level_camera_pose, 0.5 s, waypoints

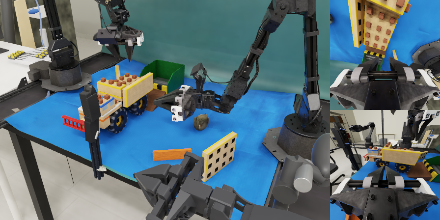R -22 425 771, -97 7 24, 24 0 97, 0. L -145 358 964, 7 99 13, -98 4 19, 31. Camera 546, 0 51 86, 100 0 0
R494606443403507524524500597000 L464590491507599513402504519031

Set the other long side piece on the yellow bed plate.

L450612530500600500402500480032
